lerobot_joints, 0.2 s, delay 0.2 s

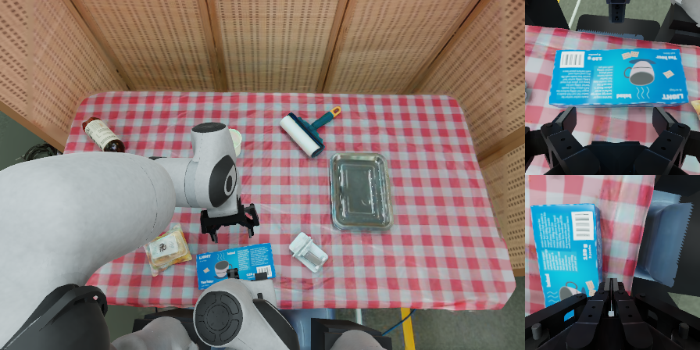R joints 21 -16 55 -168 25 159 85, 139 59 101, 8 1 -100, -98 -20 -8, 1. L joints -33 6 13 -148 -21 124 119, 281 85 93, -52 -11 -85, -20 98 0, 85. Camera 150 -10 878, 37 3 -93, 6 -100 -1
{"right_j1.pos": 21.5, "right_j2.pos": -16.4, "right_j3.pos": 55.0, "right_j4.pos": -168.3, "right_j5.pos": 25.5, "right_j6.pos": 159.1, "right_j7.pos": 84.7, "right_grip.pos": 1, "left_j1.pos": -33.1, "left_j2.pos": 5.8, "left_j3.pos": 12.6, "left_j4.pos": -147.7, "left_j5.pos": -21.3, "left_j6.pos": 123.6, "left_j7.pos": 119.5, "left_grip.pos": 100}

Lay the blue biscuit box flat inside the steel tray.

{"right_j1.pos": -0.7, "right_j2.pos": 6.8, "right_j3.pos": 57.9, "right_j4.pos": -165.4, "right_j5.pos": -24.0, "right_j6.pos": 168.7, "right_j7.pos": 123.7, "right_grip.pos": 0, "left_j1.pos": -32.9, "left_j2.pos": 16.0, "left_j3.pos": 11.6, "left_j4.pos": -147.3, "left_j5.pos": -27.4, "left_j6.pos": 131.7, "left_j7.pos": 125.6, "left_grip.pos": 100}
